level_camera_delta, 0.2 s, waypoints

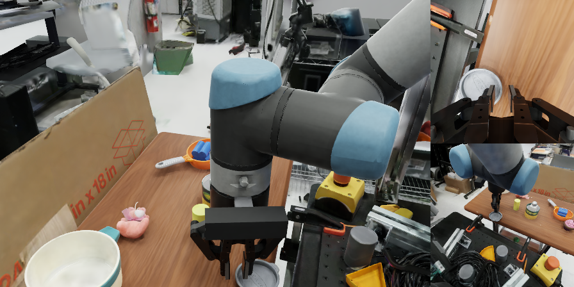R 31 429 381, 0 100 1, -100 0 -4, 20. Camera 461, 0 50 86, 100 0 0

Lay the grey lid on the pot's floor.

R501507500500500500499
